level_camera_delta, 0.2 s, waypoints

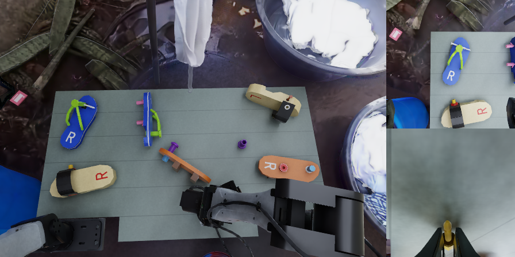R 155 788 35, 40 90 17, -41 0 91, 12. L -385 423 209, -2 88 47, 100 -1 5, 98. Camera 883, 2 95 31, 100 -2 0

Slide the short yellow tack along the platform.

R500500500500500500516 L500500500
